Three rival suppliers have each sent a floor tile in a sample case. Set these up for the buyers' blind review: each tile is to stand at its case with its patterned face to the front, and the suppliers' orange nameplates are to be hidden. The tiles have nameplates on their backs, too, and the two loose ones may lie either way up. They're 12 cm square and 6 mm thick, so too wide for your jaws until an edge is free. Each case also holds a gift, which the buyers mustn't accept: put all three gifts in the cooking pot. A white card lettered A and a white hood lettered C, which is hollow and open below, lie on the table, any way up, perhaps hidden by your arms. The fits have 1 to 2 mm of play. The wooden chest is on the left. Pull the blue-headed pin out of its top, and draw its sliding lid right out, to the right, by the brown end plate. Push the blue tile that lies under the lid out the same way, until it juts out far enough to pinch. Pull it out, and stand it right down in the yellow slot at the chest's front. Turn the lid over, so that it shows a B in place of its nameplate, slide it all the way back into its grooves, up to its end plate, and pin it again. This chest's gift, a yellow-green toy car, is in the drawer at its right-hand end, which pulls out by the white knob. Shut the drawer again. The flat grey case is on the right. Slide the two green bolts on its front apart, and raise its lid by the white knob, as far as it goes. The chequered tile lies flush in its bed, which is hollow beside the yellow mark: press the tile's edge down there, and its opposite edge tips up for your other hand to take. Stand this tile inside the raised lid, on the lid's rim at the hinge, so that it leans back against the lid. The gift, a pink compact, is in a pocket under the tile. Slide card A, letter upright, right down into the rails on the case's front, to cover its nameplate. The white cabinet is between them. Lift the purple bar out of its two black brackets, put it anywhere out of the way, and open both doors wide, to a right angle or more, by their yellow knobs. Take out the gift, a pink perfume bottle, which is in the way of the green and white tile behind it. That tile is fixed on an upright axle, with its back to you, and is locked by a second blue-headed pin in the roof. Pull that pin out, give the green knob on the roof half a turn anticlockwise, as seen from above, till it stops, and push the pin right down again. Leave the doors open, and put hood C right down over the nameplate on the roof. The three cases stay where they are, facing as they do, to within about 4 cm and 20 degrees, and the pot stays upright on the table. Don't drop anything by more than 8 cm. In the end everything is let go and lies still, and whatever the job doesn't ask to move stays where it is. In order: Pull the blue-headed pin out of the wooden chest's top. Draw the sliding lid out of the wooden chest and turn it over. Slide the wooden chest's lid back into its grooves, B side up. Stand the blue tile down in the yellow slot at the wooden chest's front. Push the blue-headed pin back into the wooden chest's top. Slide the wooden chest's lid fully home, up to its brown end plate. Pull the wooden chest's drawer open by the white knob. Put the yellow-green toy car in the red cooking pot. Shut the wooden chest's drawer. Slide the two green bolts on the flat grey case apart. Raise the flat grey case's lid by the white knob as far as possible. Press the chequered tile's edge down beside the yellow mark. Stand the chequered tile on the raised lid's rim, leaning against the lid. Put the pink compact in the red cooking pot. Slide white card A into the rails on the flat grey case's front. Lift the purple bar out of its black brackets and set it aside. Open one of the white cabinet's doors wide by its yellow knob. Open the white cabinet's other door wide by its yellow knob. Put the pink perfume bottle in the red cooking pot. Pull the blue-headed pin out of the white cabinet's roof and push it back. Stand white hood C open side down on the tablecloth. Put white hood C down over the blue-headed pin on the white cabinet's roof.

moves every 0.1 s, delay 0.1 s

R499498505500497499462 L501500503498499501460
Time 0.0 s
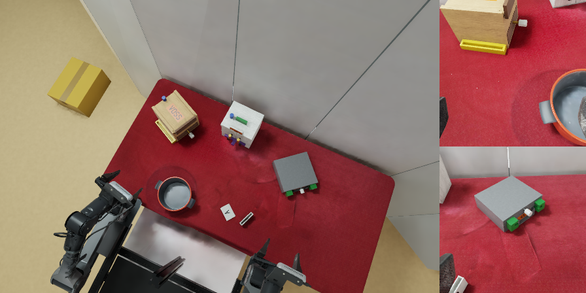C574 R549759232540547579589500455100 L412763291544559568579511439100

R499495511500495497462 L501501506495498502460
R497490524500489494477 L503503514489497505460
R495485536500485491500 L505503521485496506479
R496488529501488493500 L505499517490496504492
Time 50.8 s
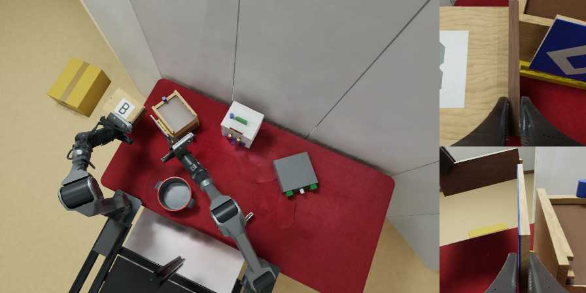C574 R437795345437514576577499564006 L402783353545570556578500438008

R501504510
R502506509
R502509509501501500496
R502508508
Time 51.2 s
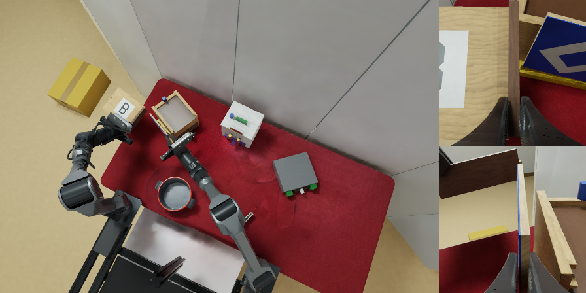C574 R436796347437512576577499564006 L402783353545570556578500438008

R503507507
R504504505
R504502505
R504502505
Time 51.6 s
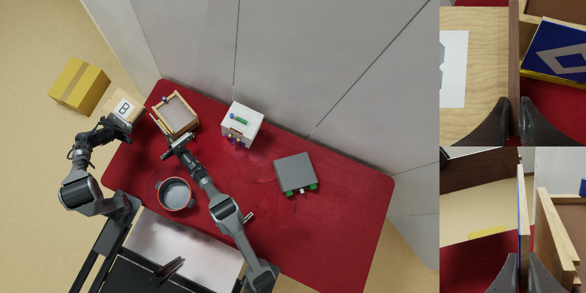C574 R436797347437512576577499564006 L402783353545570556578500438008

R504502505
R504502505
R504502505
R504502504
R503502503
R501501501
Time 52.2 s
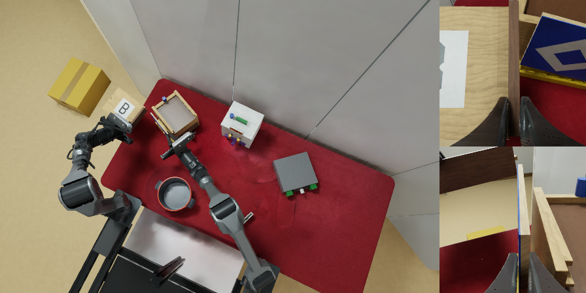C574 R437797348437512577577499563006 L402783353545570556578500438008

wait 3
R500503500
R500506501
R500510501500500501496
R500512500
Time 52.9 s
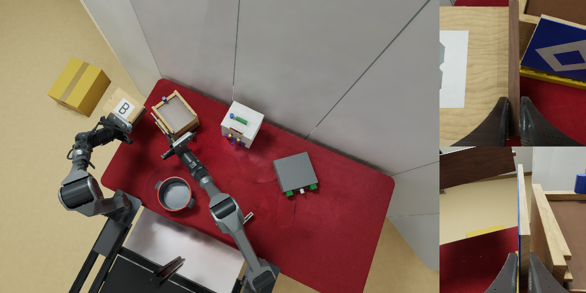C574 R437799348437513577577500563006 L402783353545570556578500438008

R500510500
R500509500500501501496
R502507498
R503504496
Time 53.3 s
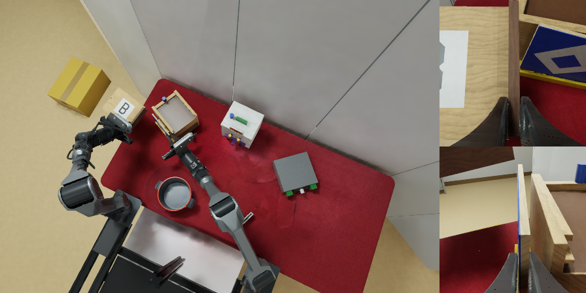C574 R437802348437512577577500563006 L402783353545570556578500438008

R503502496498501499496
R503503496496501498496
R500504500493501496496
R498507503490501494496
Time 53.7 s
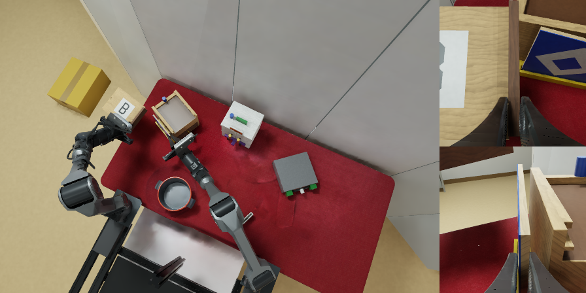C574 R438803348438514577578500563006 L402783353545570556578500438008

R498508504491501494496
R498509503493500495496
R500508501495501498496
R501507500495501499496
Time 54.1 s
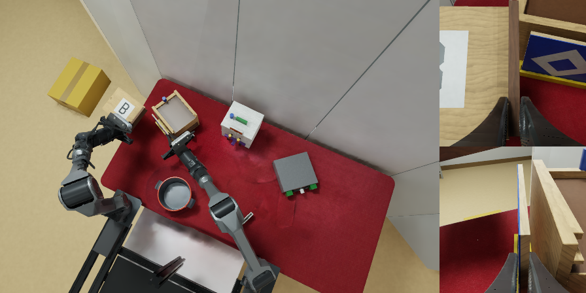C574 R437804349439521576578498563006 L402783353545570556578500438008

R501505499496501500496
R500502499497501501496
R501502499497501501514
R501502499497501501507
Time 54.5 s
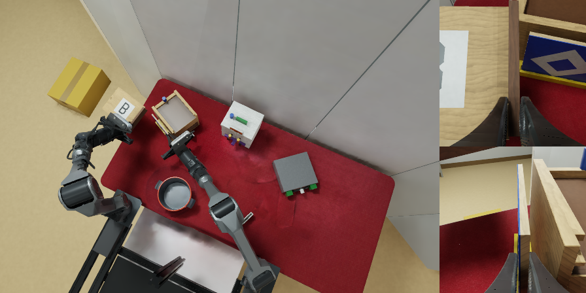C574 R436804349439522576577498563007 L402783353545570556578500438008

R501503500497501501500
R503502501497501500500
R503502501
R503502500
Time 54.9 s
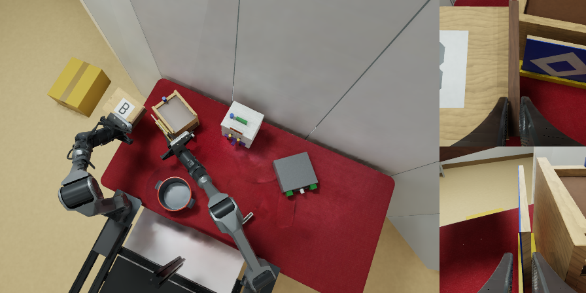C574 R436804349438523575577500563013 L402783353545570556578500438008

R502501500
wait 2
R503500498
R505500496
R509500489 L507500496498501501492
R513499484 L514500492497501501492
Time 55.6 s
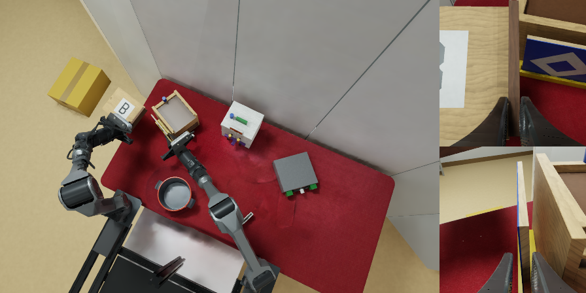C574 R436805348439524575578500563013 L402783353545570556578500438008

R517496480 L525499485496502502492
R520493478 L531498479497502504492
R519492480 L530499477497502504492
R523490481501503500500 L529499475498502504492
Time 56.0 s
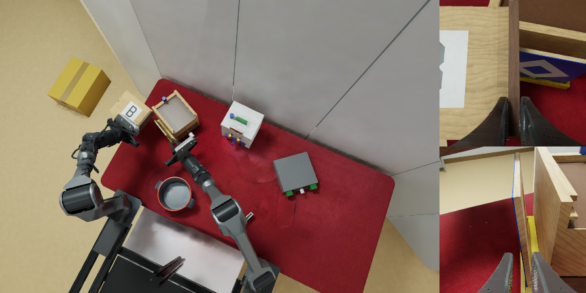C574 R441805341438525574577501564013 L411783349546572551576497435008

R527489480501503500500 L528498474499501504492
R531489479500503500500 L529496473499501504492
R523491486 L519497482500500504492
R526490487500503500500 L517497481501500503492
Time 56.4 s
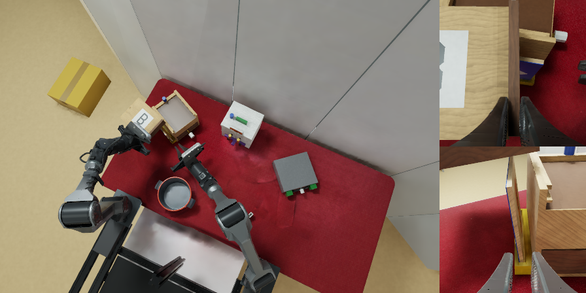C574 R449802334440526576578501562013 L422782340547575547574496432008

R531489484500504500500 L519497479502500502492
R536487481500504499500 L523496475503501502492
R538486480500504499500 L522498479501501503492
R539486480500505499500 L521501484500500504492
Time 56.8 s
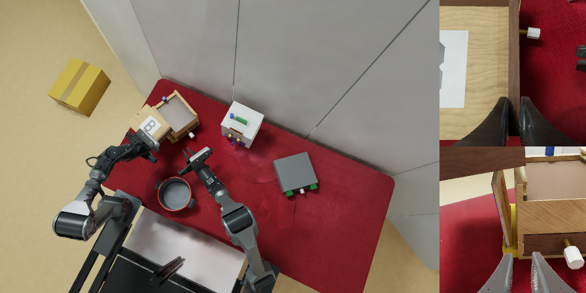C574 R459798329443527577580501559013 L430781331547576545572497430008

R538487480500504499500 L519502489499500504492
R538488480500504499500 L520502495500499504492
R538488479500504499500 L523502501500499505492
R536488479500503499500 L525503505500499506492
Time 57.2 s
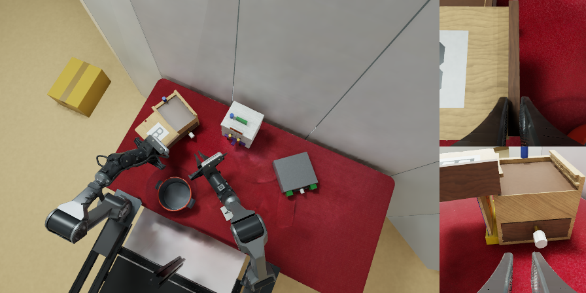C574 R472794323447527580584501555013 L438784325544581539570496429008

R536488478500503498500 L531502506502500505492
R536488477500503498500 L538500505504501503492
R529491480 L536498505505501501492
R521494485 L539495502506502499492
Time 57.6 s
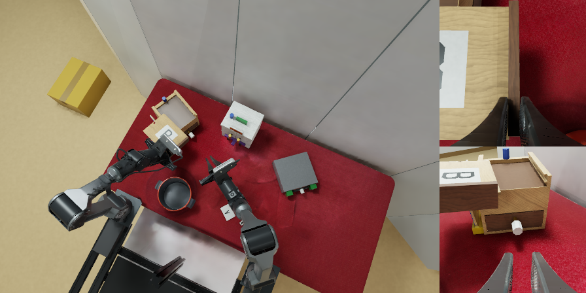C574 R484789317451528583586499551013 L447786324538585536570500429008

R514496488499501500500 L542494499507503497492
R512497489 L547493497507503496492
R508498492 L534493500506503496492
R505501494 L535492496505504494492
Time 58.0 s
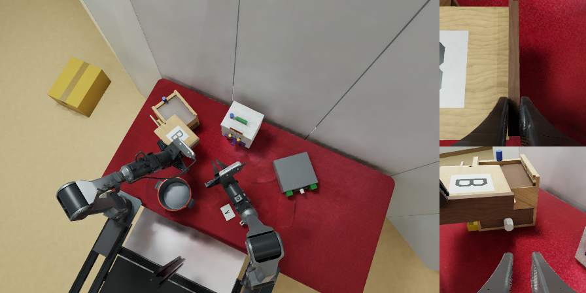C574 R490787314452528583587499550013 L458787323537584539569503428008

R502502495 L539493491505505493492
R501503495 L545492487505505493492
R501503496 L537492491505505493492
R501503496 L532494491504505494492
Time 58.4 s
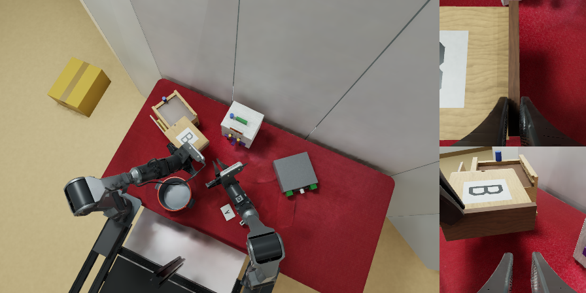C574 R490786314452528583587499550013 L468787319541582540567502426008

R501503496 L529496490502505495492
R501502496 L528497490502505495492
R501502496 L525496491502505495492
R501503496 L519495494502504496492
